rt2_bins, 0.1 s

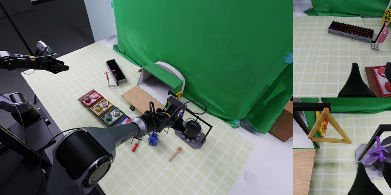R 487 -254 114, 70 3 -71, 4 -100 0, 32. L 251 305 215, 83 3 -56, 3 -100 0, 44. Camera 125 -444 698, 45 48 -75, 74 -68 0

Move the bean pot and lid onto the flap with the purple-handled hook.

0 131 128 126 128 128 128 172 128 128 128 128 128 128 142
